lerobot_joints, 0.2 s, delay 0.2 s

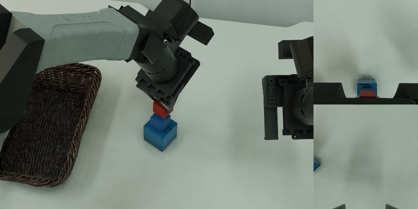R joints 25 74 50 -32 9 13, 275 -192 166, 57 10 -82, 16 -99 -1, 74. L joints -37 115 84 -33 -2 -4, 354 39 111, 37 -24 -90, -53 -85 0, 25. Camera -220 -23 860, 60 8 -79, 13 -99 0
{"right_j1.pos": 24.8, "right_j2.pos": 74.0, "right_j3.pos": 49.7, "right_j4.pos": -31.6, "right_j5.pos": 8.6, "right_j6.pos": 12.8, "right_grip.pos": 99, "left_j1.pos": -36.8, "left_j2.pos": 115.2, "left_j3.pos": 84.3, "left_j4.pos": -33.1, "left_j5.pos": -2.0, "left_j6.pos": -4.3, "left_grip.pos": 33}

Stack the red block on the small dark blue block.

{"right_j1.pos": 24.8, "right_j2.pos": 74.0, "right_j3.pos": 49.7, "right_j4.pos": -31.6, "right_j5.pos": 8.6, "right_j6.pos": 12.8, "right_grip.pos": 100, "left_j1.pos": -36.9, "left_j2.pos": 115.5, "left_j3.pos": 83.0, "left_j4.pos": -32.9, "left_j5.pos": -1.9, "left_j6.pos": -4.5, "left_grip.pos": 0}
